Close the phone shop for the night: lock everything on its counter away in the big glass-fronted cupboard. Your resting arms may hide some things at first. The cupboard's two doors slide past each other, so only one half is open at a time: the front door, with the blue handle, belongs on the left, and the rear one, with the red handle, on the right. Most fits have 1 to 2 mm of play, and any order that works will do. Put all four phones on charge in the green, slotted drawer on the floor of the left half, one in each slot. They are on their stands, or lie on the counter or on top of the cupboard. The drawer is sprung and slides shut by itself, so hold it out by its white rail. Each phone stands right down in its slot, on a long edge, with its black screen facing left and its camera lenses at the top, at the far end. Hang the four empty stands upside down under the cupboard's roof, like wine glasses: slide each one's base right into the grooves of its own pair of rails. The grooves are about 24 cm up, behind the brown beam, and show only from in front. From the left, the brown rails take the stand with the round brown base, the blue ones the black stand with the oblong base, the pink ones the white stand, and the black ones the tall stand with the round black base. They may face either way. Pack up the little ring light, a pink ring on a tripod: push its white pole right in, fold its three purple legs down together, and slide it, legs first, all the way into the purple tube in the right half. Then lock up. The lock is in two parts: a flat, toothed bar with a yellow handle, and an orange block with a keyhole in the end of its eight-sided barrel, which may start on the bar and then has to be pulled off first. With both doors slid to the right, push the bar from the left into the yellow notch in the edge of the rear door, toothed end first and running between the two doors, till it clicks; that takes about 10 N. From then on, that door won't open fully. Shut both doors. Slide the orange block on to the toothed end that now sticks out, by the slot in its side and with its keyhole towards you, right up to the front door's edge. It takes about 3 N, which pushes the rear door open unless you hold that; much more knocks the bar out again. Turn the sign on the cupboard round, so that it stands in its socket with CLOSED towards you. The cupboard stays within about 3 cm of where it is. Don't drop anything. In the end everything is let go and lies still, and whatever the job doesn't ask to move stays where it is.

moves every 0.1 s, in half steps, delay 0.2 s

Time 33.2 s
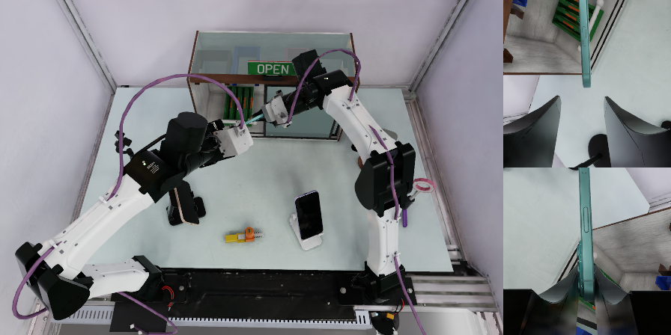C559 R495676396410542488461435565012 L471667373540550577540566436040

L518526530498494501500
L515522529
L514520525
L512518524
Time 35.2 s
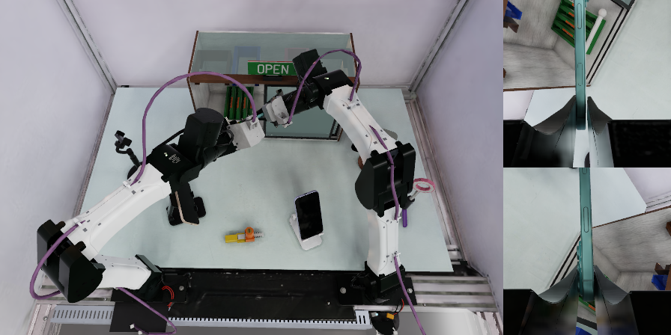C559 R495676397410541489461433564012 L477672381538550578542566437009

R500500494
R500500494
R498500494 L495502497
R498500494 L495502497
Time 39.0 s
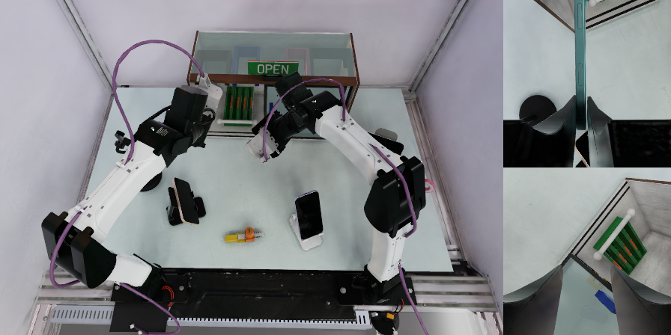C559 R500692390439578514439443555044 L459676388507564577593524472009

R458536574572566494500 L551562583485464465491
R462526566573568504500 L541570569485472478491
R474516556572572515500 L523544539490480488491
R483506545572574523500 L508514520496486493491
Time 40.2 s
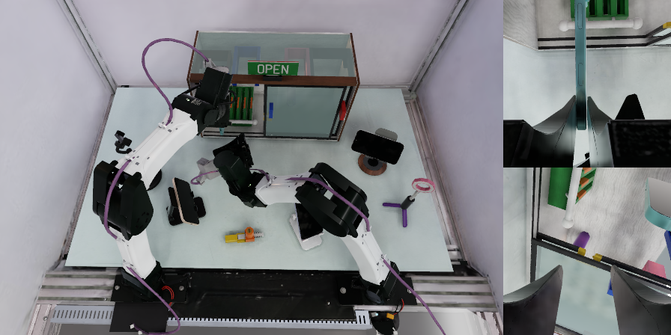C559 R487711402486529595479406526044 L471689406505571571600498495009

R527532592519524528500 L490510495
R524524591512518519500 L493508498
R521512575511514515500 L494506500
R512508559511512515500 L496506499
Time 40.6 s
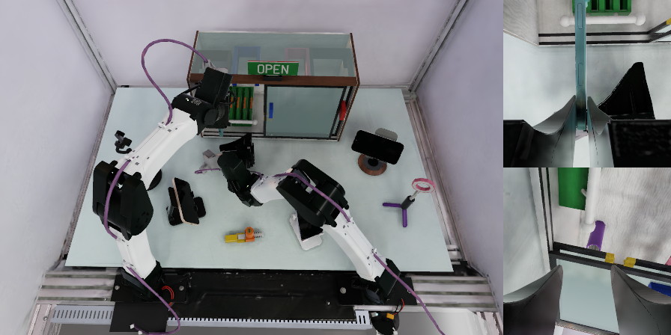C559 R492722413498520598491402520044 L470689406504572569600499496009

R504508532508508512500 L497506499
R498508515507504508500 L497506499
R495506506504502507500 L499506498
R497504503504502507500 L499506498
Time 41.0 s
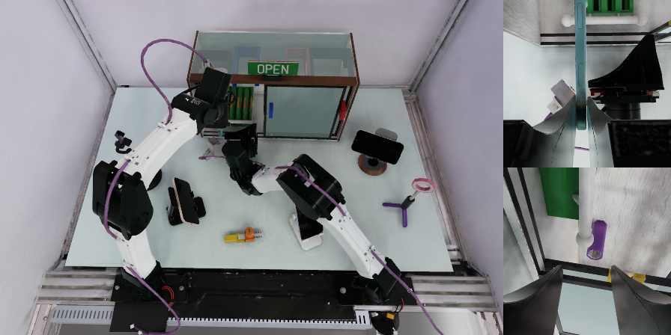C559 R495722422503518598496402518044 L470689406504572569600499496009

R497504503504504507500 L499506498
R497504503504504507500 L499504498
R499504503504504507500
R502504499504504507500
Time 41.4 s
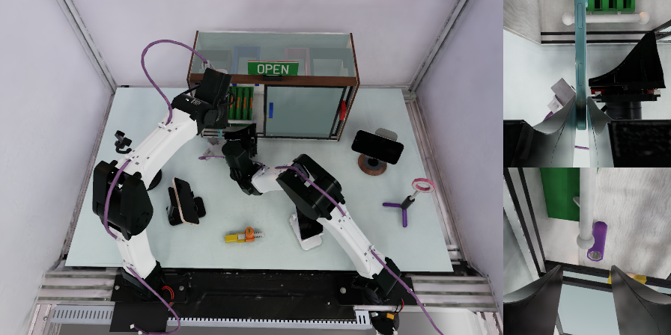C559 R494723423502517598496402517044 L469690405503572569600499496009

R504502499504504505500 L503496501
R504498499504504505500 L503496501
L503496501
L503496501
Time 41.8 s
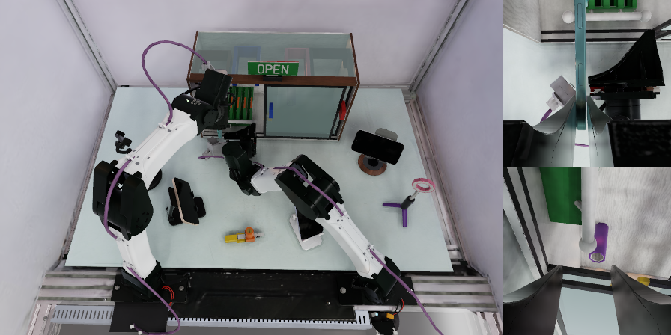C559 R494723423502516599498401516044 L469691405503573569600500496009

L503496501
L503496501
L503496501
L501496502
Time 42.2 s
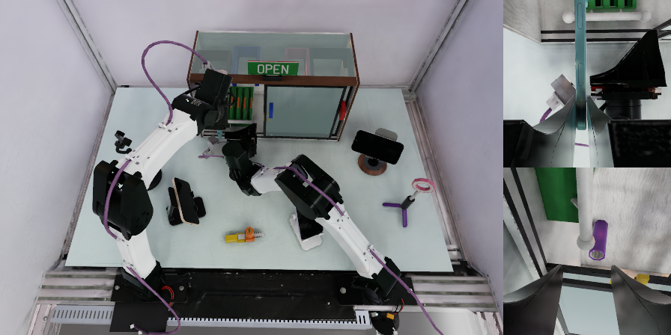C559 R494723423503515599500401515044 L469691405503573569600500496009

L501496502
L503496501
L501496502
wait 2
R499502509
R500504519
R498504528
R502508533
R506508525496498495500
R505510523494496494500
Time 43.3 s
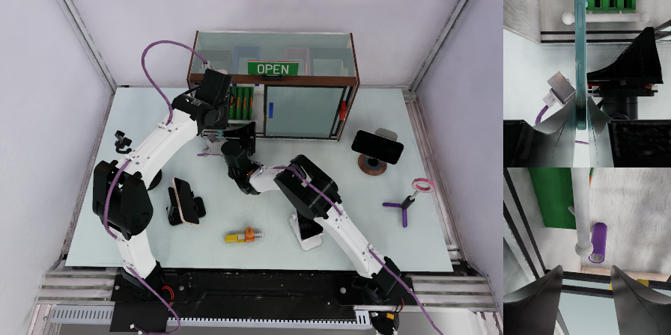C559 R493723425504513599502401513044 L469690405503572569600499496009

R502512520494496494500
R496512522494494494500
R496512522494494494500
R498516521493496492500
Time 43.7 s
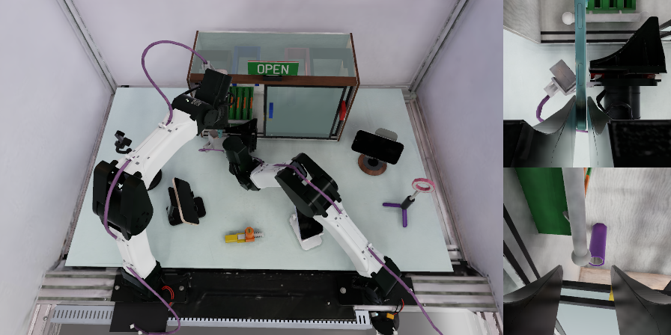C559 R495723428505513599502401513044 L469690405503572569600499496009

R501514523493496492500
R500514519496496493500
R500512513494494494500
R500510506495494491500
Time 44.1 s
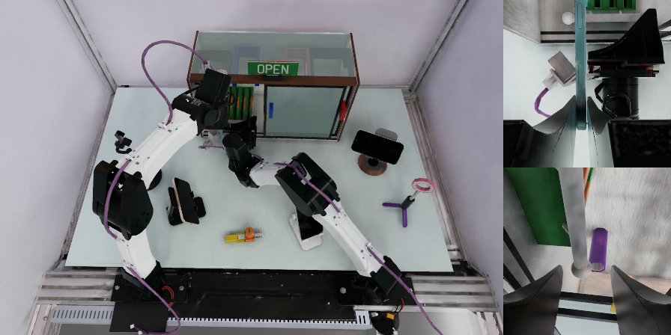C559 R494723431505513599503401513044 L469690405503572569600499496009

R497508505496494493500
R499506504496496493500
R499506504496496493500
R499506504496496493500
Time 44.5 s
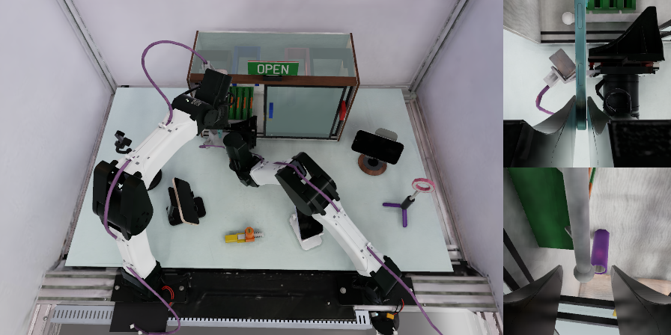C559 R495724432505514599502401514044 L469690405503572569600499496009

R501504502496498495500
hold
hold
hold
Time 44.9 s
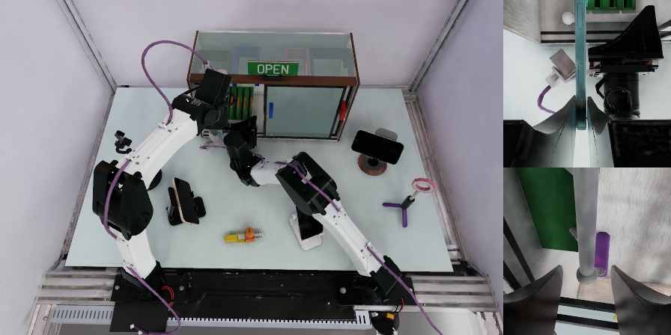C559 R495725432504515599499401515044 L469690405503572569600499496009

hold
hold
hold
hold
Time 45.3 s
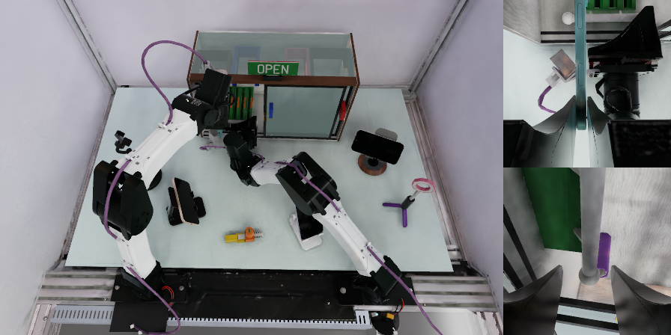C559 R494725432503516599499401516044 L469690405503572569600499496009

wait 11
R500496500501500502460
R500498500501500502460
R500498500500500500470
R500504500498500501482
R500502500500500500482
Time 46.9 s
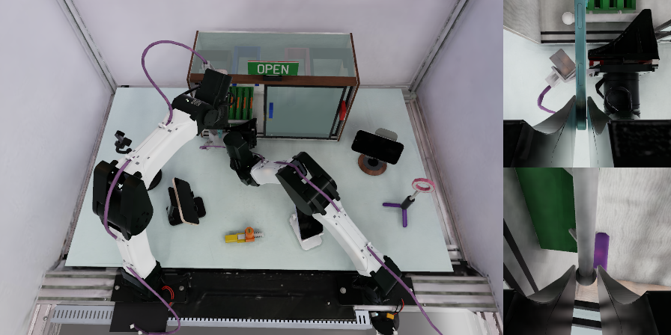C559 R494725433504515599499401515019 L469690405503572569600499496009

R500502500500500500482
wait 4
R500502487
R499502477
R500502452
R503502428
R503502409
R502502401
R503502396 L500522508
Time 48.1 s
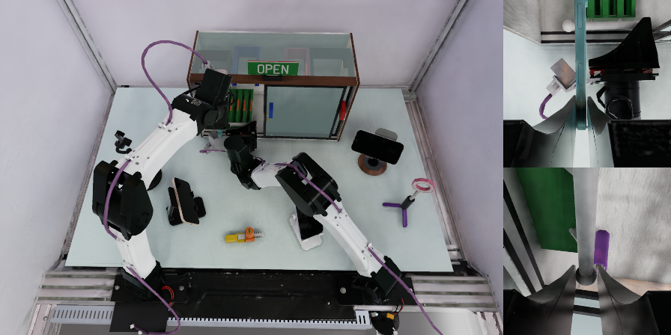C559 R494725428502515599499401515019 L469690405503572569600499496009

R503502396 L502546518
R505502421 L501546516
R506500425 L501562510
R505500429 L503570503493500504491
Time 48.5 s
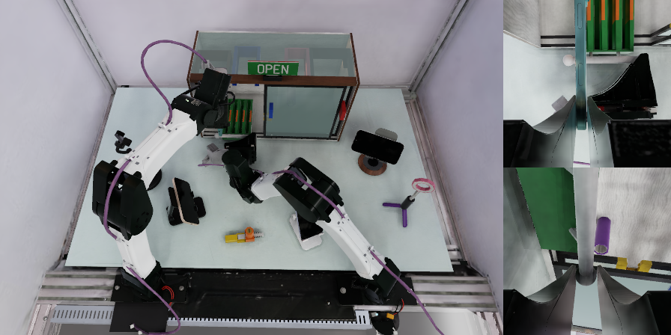C559 R494724416502515599499401515019 L469690407504571571600499496009

R504500427 L503574503493502504491
R505500442 L503564501493502504491
R507500448 L504564501493502504491
R506500452 L503564501493500504491
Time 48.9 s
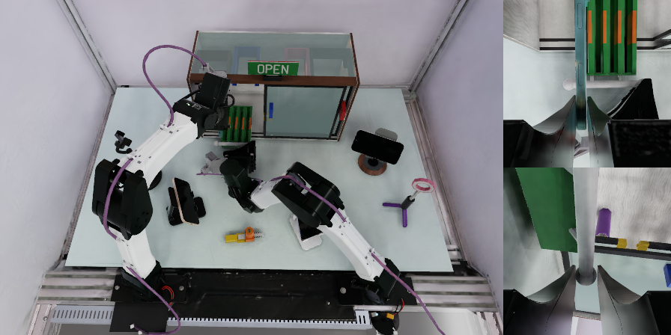C559 R493724408502515599499401515019 L469694408504570571600498497009

R506500452 L502564499490500503491
R507500454 L501566497491500505491
R507500456 L501566497491500505491
R505500456 L501568497491500505491
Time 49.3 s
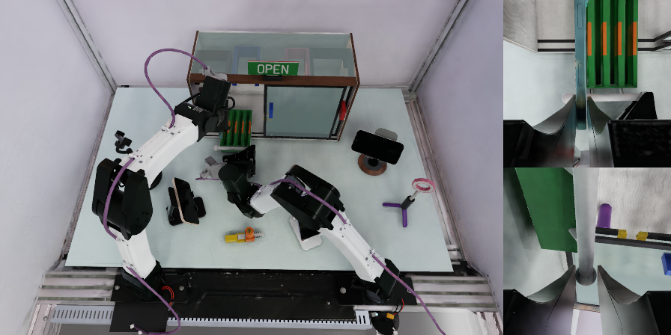C559 R493724404503515599499401515019 L469696408504569572600498496009

R506500458 L501568496489500505491
R506500460 L501564497491500505491
R506500467 L501560497489500505491
R507500470 L501560496489500505491
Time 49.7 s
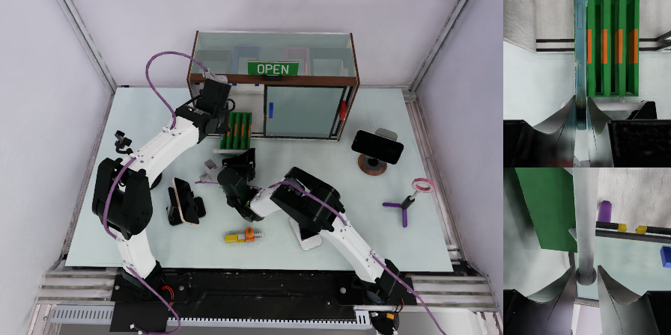C559 R493724401503515599499401515019 L469697408504569572600498496009

R507500475 L501558496489500505491
R507498477 L501558496489500505491
R507498477 L501558496489500505491
R507500477 L500554494489500505491
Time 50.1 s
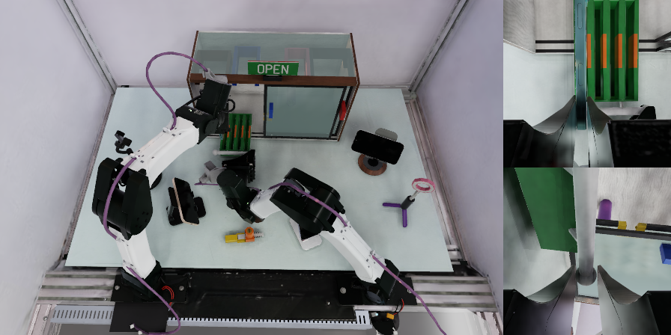C559 R493724400503515599499401515019 L470698409504569573600498496009

R507498481 L500538494490500503491
R507498489 L501514496
R508498498 L502496499
R508498498 L502492499
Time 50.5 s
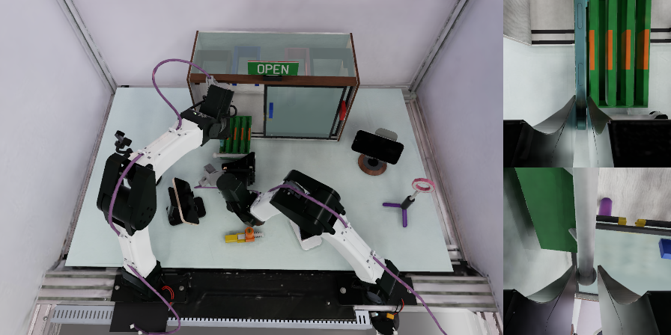C559 R493724398503515599499401515019 L469706408502573569600500496009

R508498498 L502492499
R508498498 L502492499
R508498498 L502492499
R508500498 L502492499
R508498498 L502492499
R508498498 L502492499
R508498498 L502492499
R508498498 L502492499
R508500498 L502494499
R508498498 L502494499
R508498498 L500494500
R508498498 L500494500
R508498498 L500494500
R508500498 L500494500
R508500498 L500494500
R508498498 L500500500
R508498498 L503506501
R508498498 L503510501
R508498498 L501516502
R508498498 L501520502504500499491
R508498498 L501524504
R508498498 L501524502
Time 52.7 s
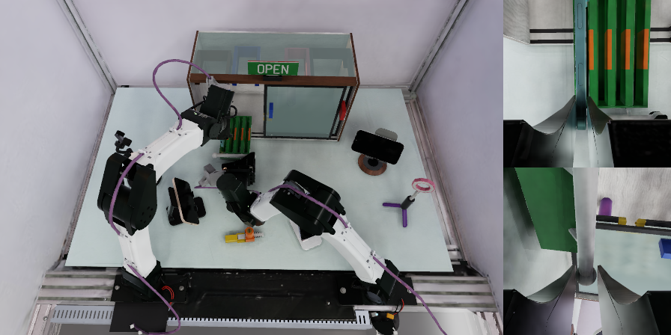C559 R493724398503515599499401515019 L469706408503573569600500496009

R508498498 L501516502
R508498498 L501512504
R508498498 L501514502
R508500498 L500512500
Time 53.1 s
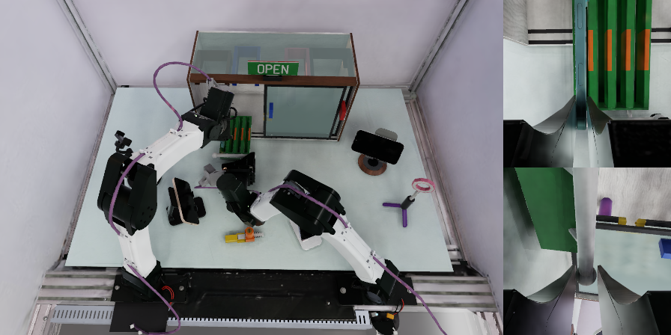C559 R493724398503515599499401515019 L470707408503572569600499496009

R508498498 L500508500
R508498498
R508500498
R508498498 L497504499
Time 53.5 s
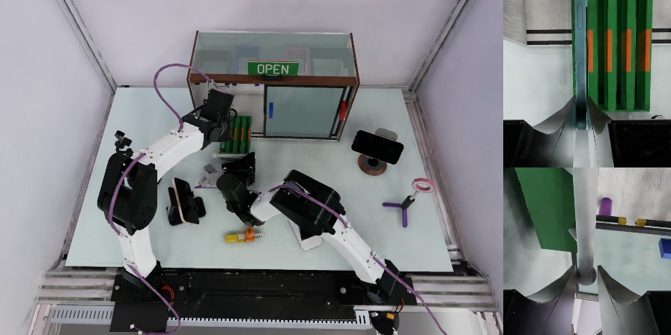C559 R493724398503515599499401515019 L470709408503572570600499496009

R508498498 L497504497
R508498498 L497504499
R508498498
R508498498
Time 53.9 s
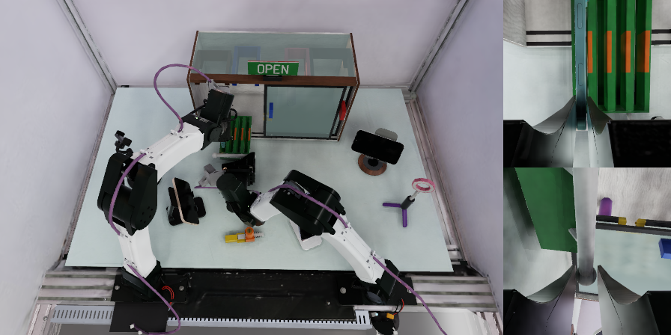C559 R493724398503515599499401515019 L470709408503571570600499496009

R508498498
R508498498 L499506498
R508498498 L499510498
R508498498 L499516498
R508498498 L498518501499498503491
R508500498 L499518503
R508498498 L499518504
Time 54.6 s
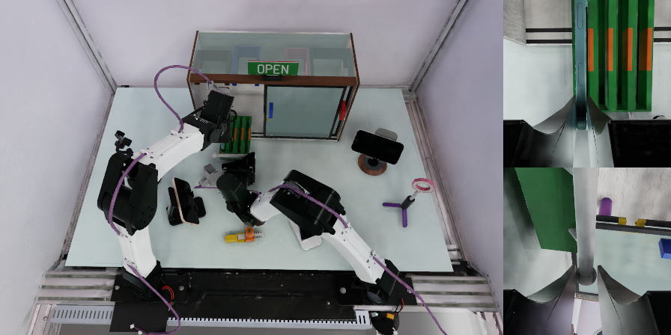C559 R493724398503515599499401515019 L469710408503572569600499496009

R508498498 L499524503
R508498498 L499530503
R508498498 L497532503
R508500498 L497532505
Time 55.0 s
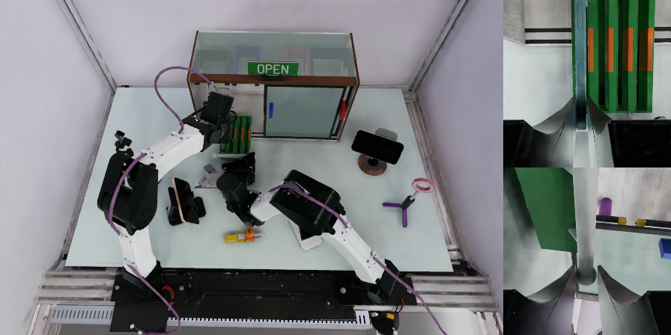C559 R493724398503515599499401515019 L469711408503571570600499496009

R508498498 L499534504
R508498498 L499538503
R508498498 L497542503
R508498498 L497542503
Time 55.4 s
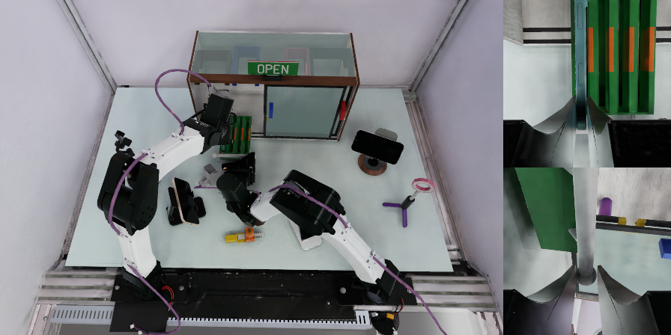C559 R493724398503515599499401515019 L470712408504571570600498496009

R508498500 L497542503
R508498498 L497544503
R508498498 L497544503
R508498498 L497542503
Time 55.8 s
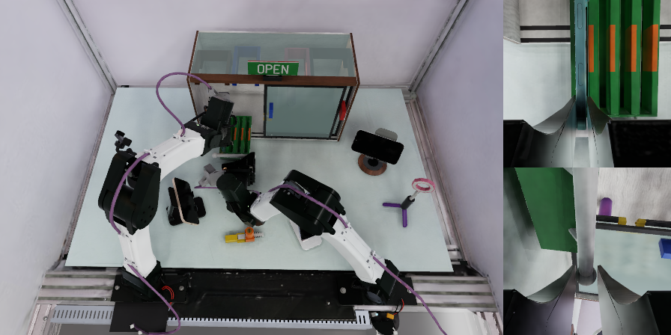C559 R493724398503515599499401515019 L470715408504571571600498496009

R508498498 L497536503
R508500498 L497530503
R508498498 L497526503
R508498498 L496526501
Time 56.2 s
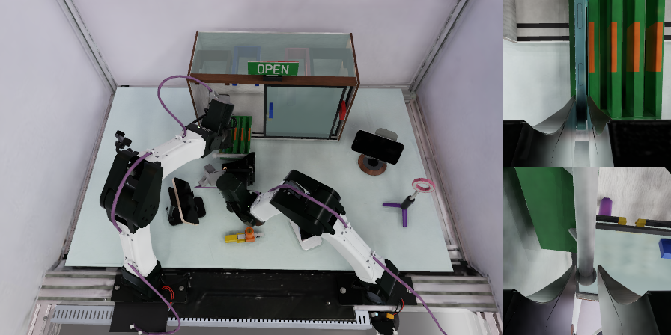C559 R493724398503515599499401515019 L470717408504571570600498496009

R508500498 L496524501
R508498500 L496516499
R508498498 L497514499
R508498498 L500500500500500500491
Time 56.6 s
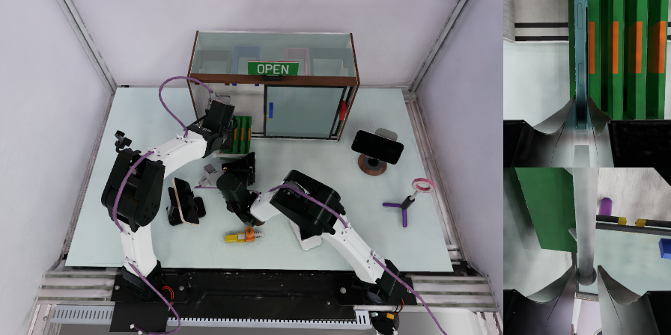C559 R493724398503515599499401515019 L470718408503571570600499497009

R508498500
R508498500
R508500498
R508498498 L500500500500500500514
R508498498 L500500500500500500506
R508500498 L500500500500500500505
R508498498 L500504492
R508498498 L499504490
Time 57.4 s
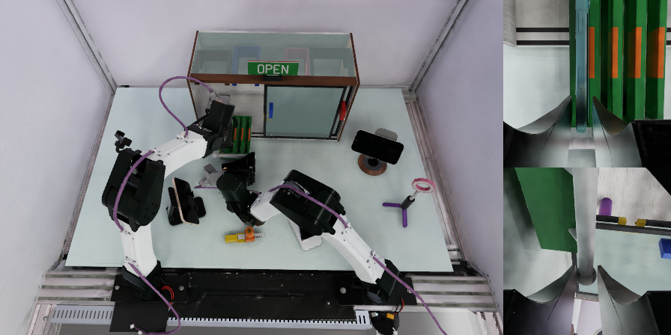C559 R493724398502515599499401515019 L470718410503570572600499497017

R508498498 L499504490494502500500
R508498498 L499506490494502500500
R508498500 L499504490
R508498498 L501504489
R508498498 L501502491
R508498498 L503500495
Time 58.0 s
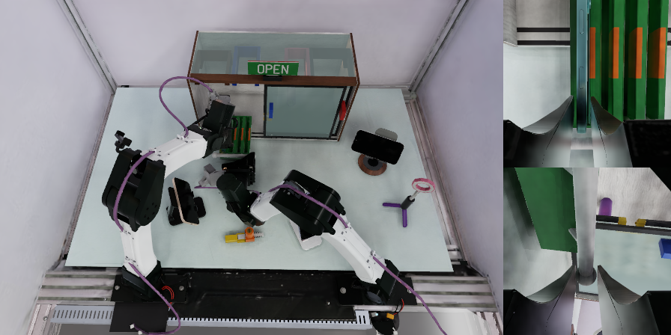C559 R493724398502515599499401515019 L469718409502570571600499498015

R508500498 L502486493
R508498498 L503472491
R508498498 L501460489
R508498500 L501446491
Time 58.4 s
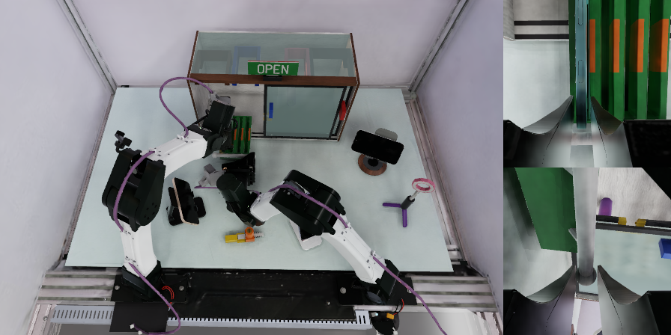C559 R493724398502515599499401515019 L469719408503572569600499497015

R508498498 L503418489508500498500
R508498498 L503396484510500497500
R508498520 L491376492511500496500
R509498543 L479366500511498496500
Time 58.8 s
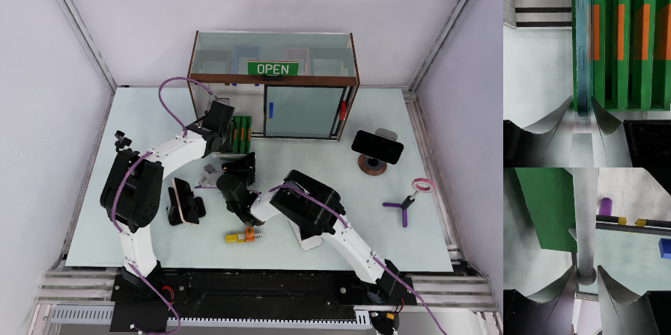C559 R493724398502515599499401515019 L469718405502575566600500496015

R508498546 L477390507511498496500
R505498561 L464404511508500498500
R506498578 L446414515
R506498578 L447422517
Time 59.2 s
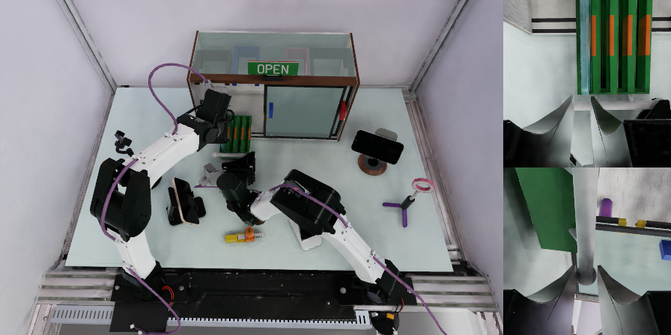C559 R493724399502515599499401516019 L468704404503573569600498497015

R504498587 L465430515508502500500
R504498593 L487444506508506500500
R505498601 L499454503508506500500
R504498606 L500456506510506499500
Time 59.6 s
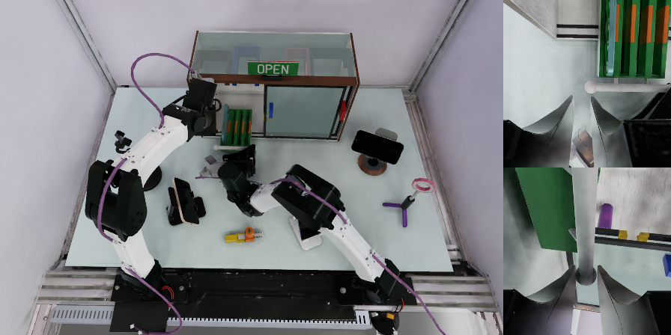C559 R493724406503516599500401516019 L460699406502574567600498499015

R503500583 L503452510513504500500
R503500577 L503452510513504500500
R503500570 L503454510512502498500
R503500570 L499464509510500499500
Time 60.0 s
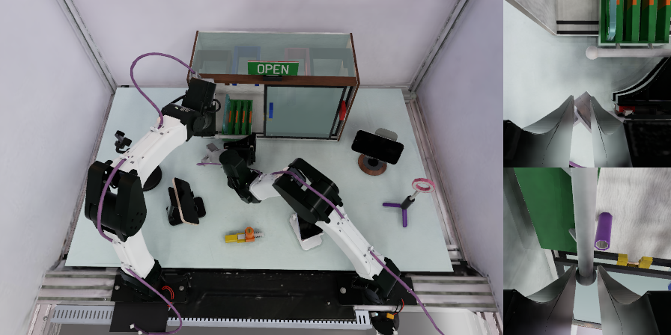C559 R494724417505516599500401516019 L460699405502575566600499498015

R501500565 L497484505
R501500556
R502500552 L498510501
R500500548 L498510501
